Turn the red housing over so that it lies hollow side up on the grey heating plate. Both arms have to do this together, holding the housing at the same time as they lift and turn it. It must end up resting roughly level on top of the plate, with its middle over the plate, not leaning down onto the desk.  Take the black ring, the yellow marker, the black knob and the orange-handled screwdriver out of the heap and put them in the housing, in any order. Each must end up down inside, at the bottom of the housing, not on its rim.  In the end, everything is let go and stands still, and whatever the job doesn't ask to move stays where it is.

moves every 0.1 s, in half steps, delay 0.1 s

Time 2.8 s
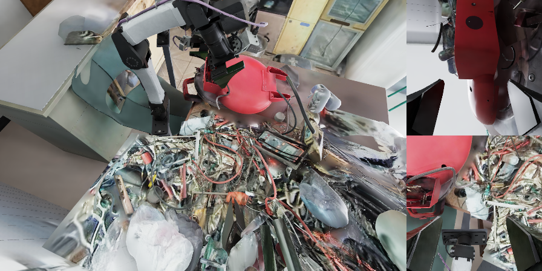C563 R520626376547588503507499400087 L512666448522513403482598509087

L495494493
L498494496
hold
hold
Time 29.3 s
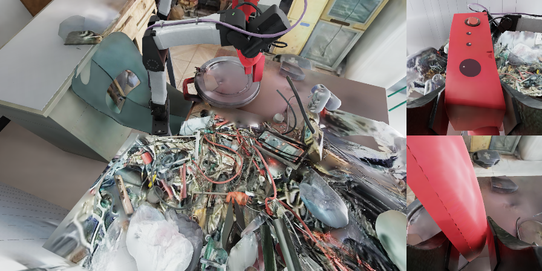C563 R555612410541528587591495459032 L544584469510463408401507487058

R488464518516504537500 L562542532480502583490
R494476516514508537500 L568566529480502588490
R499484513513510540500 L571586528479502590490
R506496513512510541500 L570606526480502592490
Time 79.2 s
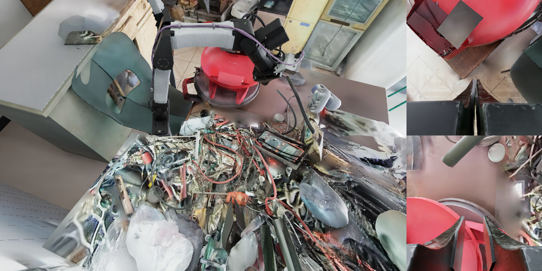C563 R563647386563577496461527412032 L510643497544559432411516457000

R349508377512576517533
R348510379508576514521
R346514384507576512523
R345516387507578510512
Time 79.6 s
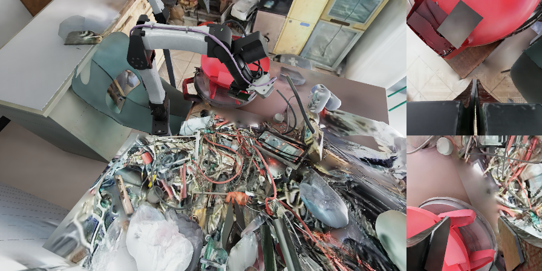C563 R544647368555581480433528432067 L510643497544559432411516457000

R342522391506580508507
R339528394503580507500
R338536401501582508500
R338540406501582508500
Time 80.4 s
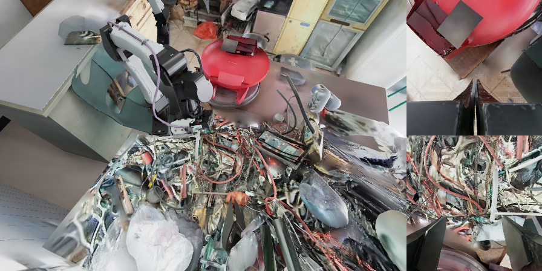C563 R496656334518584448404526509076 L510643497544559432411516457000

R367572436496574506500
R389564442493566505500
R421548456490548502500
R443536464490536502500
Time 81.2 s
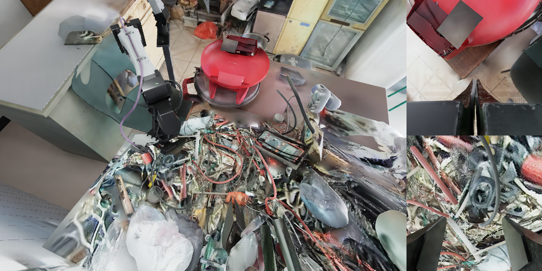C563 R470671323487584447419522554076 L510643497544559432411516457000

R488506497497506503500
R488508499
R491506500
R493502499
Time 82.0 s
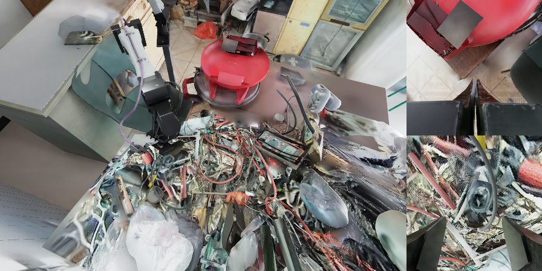C563 R469672322484583446420522556076 L510643497544559432411516457000

hold
R499494487501504497500
R496490476501510497500
R497508473509508500500
R504524474516506506500
R504544481524502509500
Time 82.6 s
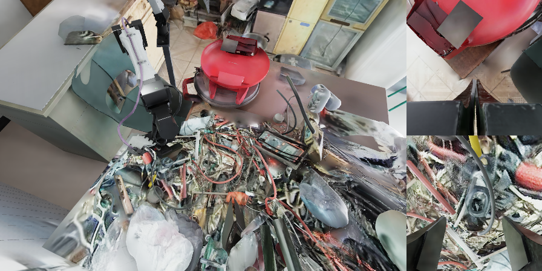C563 R467674320481585450423518561076 L510643497544559432411516457000

R502554486528502509500
R501548487526502508500
R501540488521502508500
R504524489515500504500
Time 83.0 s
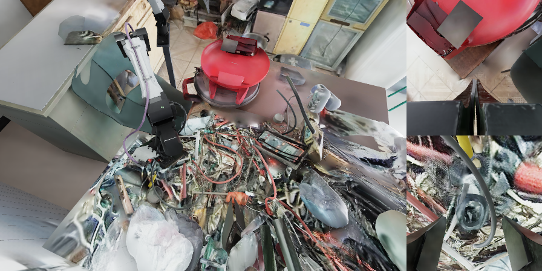C563 R466684319474590464423503564076 L510643497544559432411516457000

R505516491510500502500
R505504491507500501494
R505500491504500500494
R506498493
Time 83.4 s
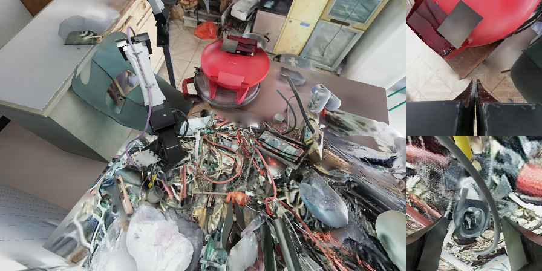C563 R466686319473590467423500564071 L510643497544559432411516457000

R505498496
R505498496
R505498496
R504498498504500500460
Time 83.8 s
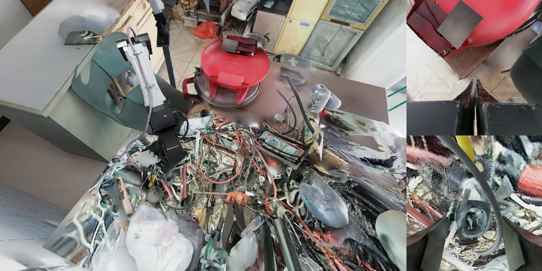C563 R467685318473590467423501564071 L510643497544559432411516457000

R502500504504500500460
R501502506504500500460
R499502507503500501460
R499502507503498501460
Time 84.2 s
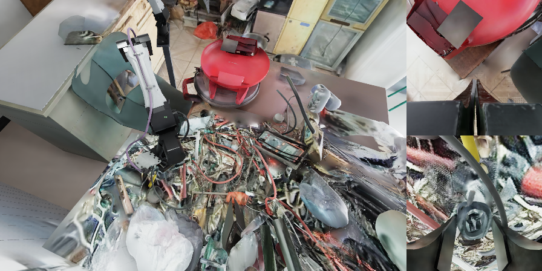C563 R467685317473590466423501564047 L510643497544559432411516457000

R499502507503498501460
R499502507
R499500507
R500500504
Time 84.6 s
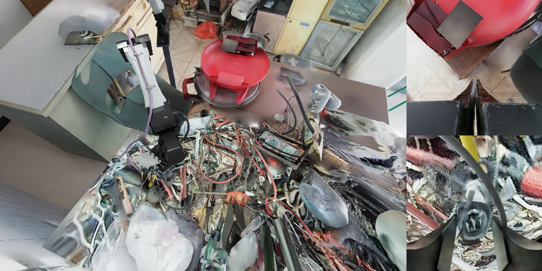C563 R467685317473590467423500564047 L510643497544559432411516457000

R500500504
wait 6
R503486501494500496490
R503472501488498492490
R505442502475496489490
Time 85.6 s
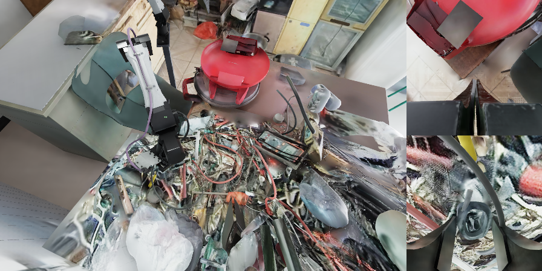C563 R467685318473590467423501564047 L510643497544559432411516457000

R505420507468494486490
R518400525478478494490
R529392542491464504490
R560392565504448509490
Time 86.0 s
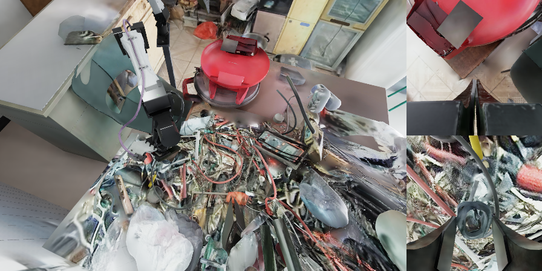C563 R468671319480586453421515559047 L510643497544559432411516457000

R578394583507440510490
R587412608510434509490
R588428621515434509490
R588444625515436509490
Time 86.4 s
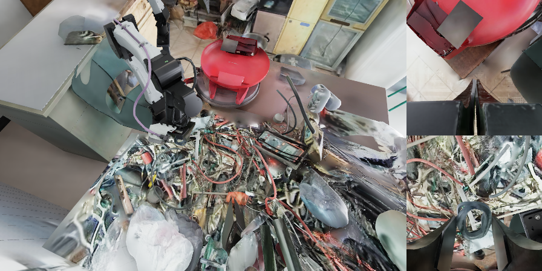C563 R486653334499586450403512523047 L510643497544559432411516457000

R593454625516440506490
R597468625516444506490
R599474625515448504490
R599478629514452502490
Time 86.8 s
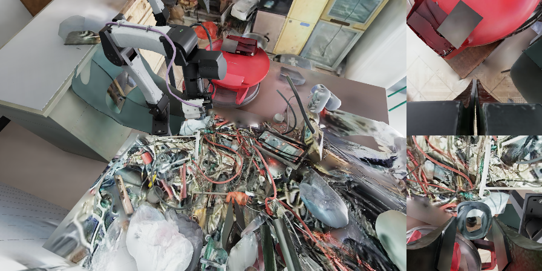C563 R504645354514589457402508484047 L510643497544559432411516457000

R599478629512454501490
R600480631508456499490
R600482633507456497490
R599488635505458496490
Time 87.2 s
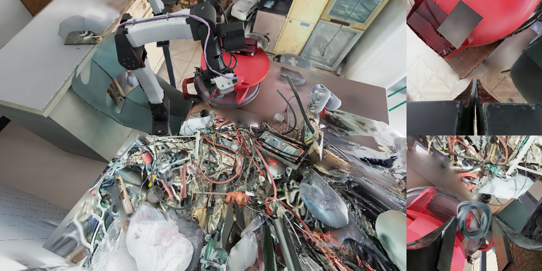C563 R520641377526591467411509455047 L510643497544559432411516457000

R599492635505458496490
R600502637502460495490
R598510638499462494490
R598524638498462495490
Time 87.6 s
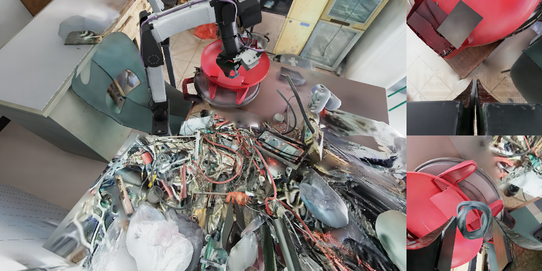C563 R534640396534591474423511437047 L510643497544559432411516457000

R601534639497462493490
R600554631493462494490
R601568628493464494490
R599592620491466495490
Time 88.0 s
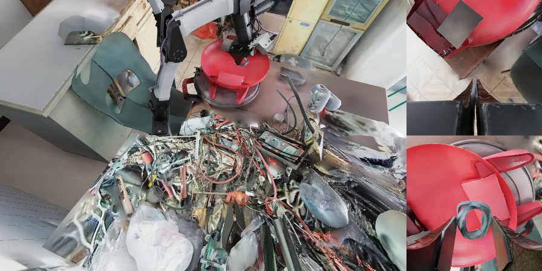C563 R546647419537591481438509422047 L510643497544559432411516457000

R598608612489470496490
R583612588490476498490
R572608573490482498490
R557586549491488495490
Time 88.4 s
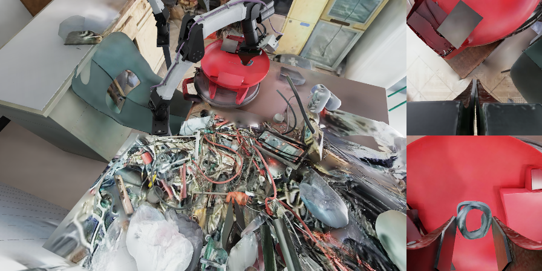C563 R557667436535592482451501413047 L510643497544559432411516457000

R549568537495490493490
R537544525496494491490
R535532520498494490490
R529522516498496490490
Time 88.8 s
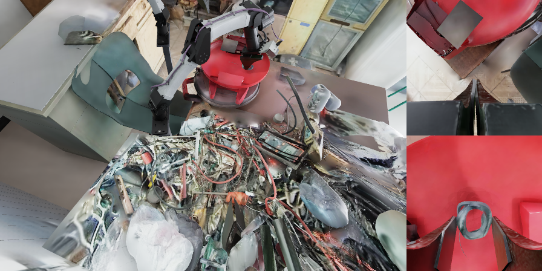C563 R561674440535592482454500411047 L510643497544559432411516457000

R525522513497498493490
R522522510496498495516
R520522511496498495516
R517520508496498495515
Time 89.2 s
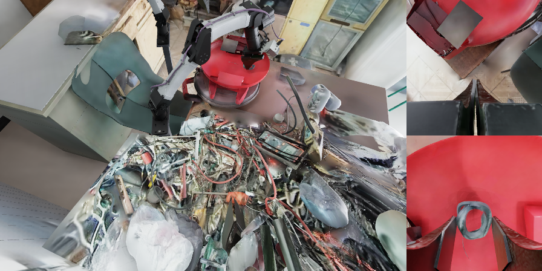C563 R562674440537591482455501411054 L510643497544559432411516457000

R514518507
R514516507
R511514506
R511506504
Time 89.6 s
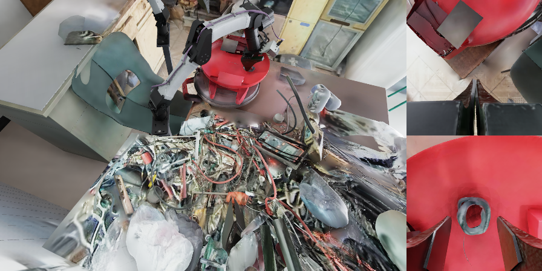C563 R563677441537591480456499410062 L510643497544559432411516457000

R507496501
R504494500
R503494501
R500496500
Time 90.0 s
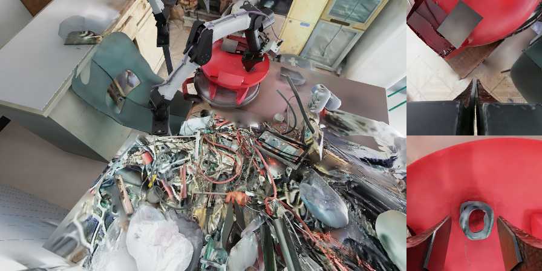C563 R564677441539590481456500410062 L510643497544559432411516457000

R499496498
hold
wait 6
R496482500503500497500
R495464502504500494500
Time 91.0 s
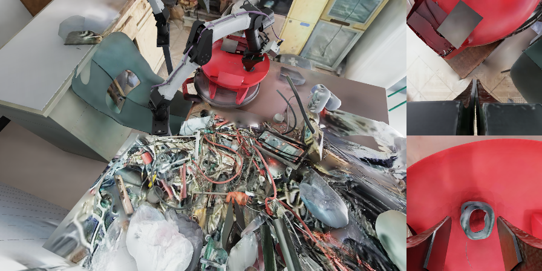C563 R564677441538590481456499410062 L510643497544559432411516457000

R493426503511502486500
R492386506518502477500
R469364470523512479500
R452360436525522482500
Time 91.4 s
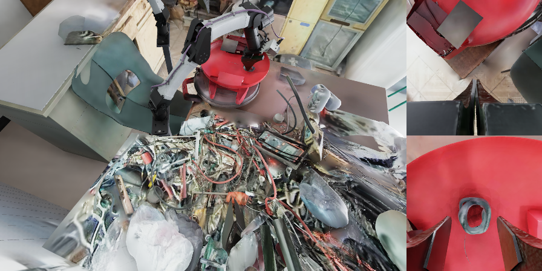C563 R562670440542589483456504410062 L510643497544559432411516457000

R432388397523530492500
R428416372519536498500
R423446355513538505500
R418460359510536509500
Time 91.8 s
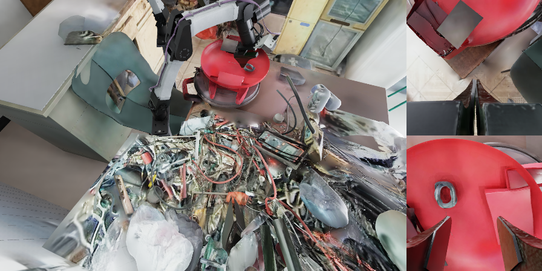C563 R550655420542589481443509418062 L510643497544559432411516457000

R410470361509536509470
R401474360507534510470
R394478359504536509481
R389482359504536509500
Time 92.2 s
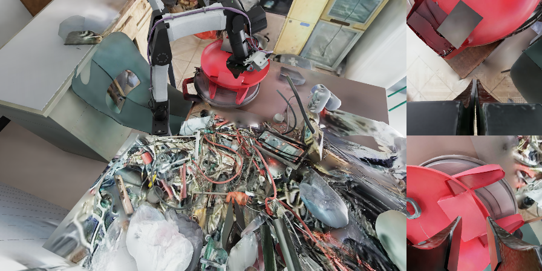C563 R538651396535590475428509431032 L510643497544559432411516457000

R386488360501534508500
R384492361500534509500
R384496366499534507500
R384496367498534505500
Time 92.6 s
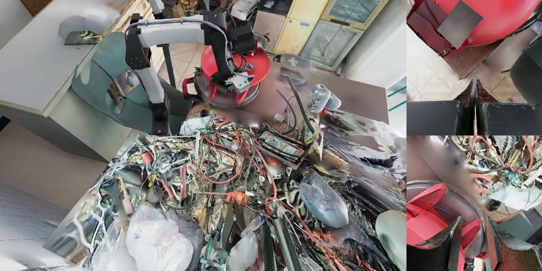C563 R522649370527590466414507450032 L510643497544559432411516457000

R382500371495534502500
R383500375492534501500
R384502381489534500500
R392502379486536498500
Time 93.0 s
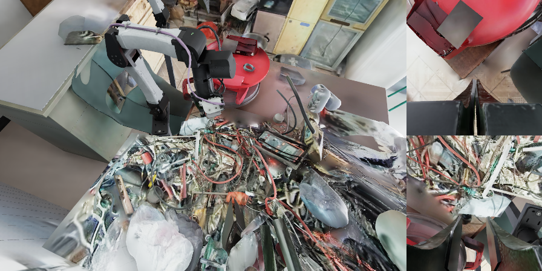C563 R504650350516589458405503470032 L510643497544559432411516457000

R394510379483538497500
R395514376482538495500
R397522377480538494500
R401526375479536492500
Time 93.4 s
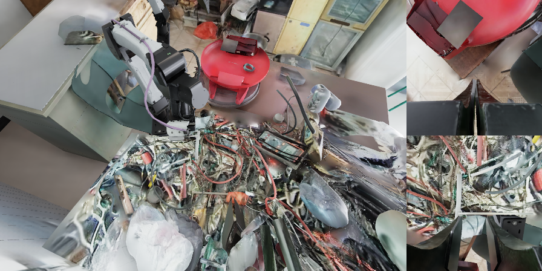C563 R480654328499586449400500501032 L510643497544559432411516457000

R407538379478534490500
R408544377475534489500
R424552387477528488500
R436554395479522487500
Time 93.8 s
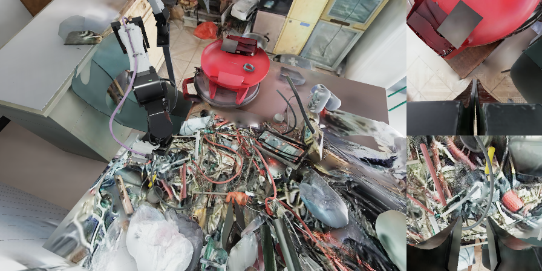C563 R461664312486583446404501526032 L510643497544559432411516457000

R462542414481514487500
R477526427481508487500
R496508447482502488500
R504498463485498491500
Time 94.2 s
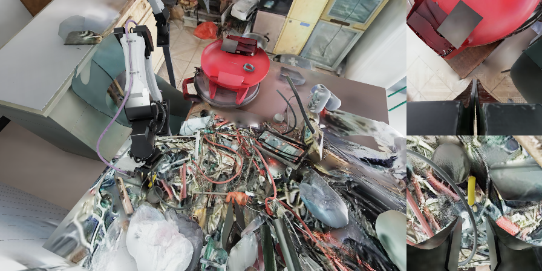C563 R454671304483581444406505535032 L510643497544559432411516457000

R509494476490496491500
R509494481492496492500
R507496486495498493500
R507496486495498493500
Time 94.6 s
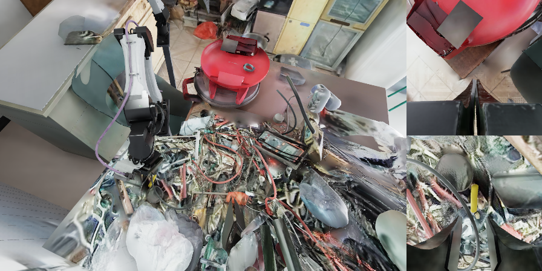C563 R454671302485579441406507534032 L510643497544559432411516457000

R506498489496498495500
R504500494
R503500497
hold
